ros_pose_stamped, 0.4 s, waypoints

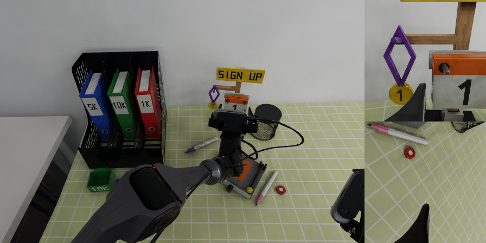R 198 -301 165, 66 -5 -75, 63 -50 59, 83. L 500 -124 111, 97 -25 -3, -24 -97 4, 83. Camera 23 24 591, 67 4 -74, 0 -100 -5
right_pose: {position: {x: 0.1976, y: -0.3010, z: 0.1649}, orientation: {x: 0.815, y: 0.460, z: 0.292, w: 0.199}}
right_gripper: {position: 0.0829}
left_pose: {position: {x: 0.5004, y: -0.1235, z: 0.1106}, orientation: {x: 0.713, y: -0.074, z: 0.689, w: 0.101}}
left_gripper: {position: 0.0828}

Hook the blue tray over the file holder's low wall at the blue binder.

right_gripper: {position: 0.0822}
left_pose: {position: {x: 0.4516, y: -0.0936, z: 0.1381}, orientation: {x: 0.729, y: -0.106, z: 0.669, w: 0.098}}
left_gripper: {position: 0.0821}
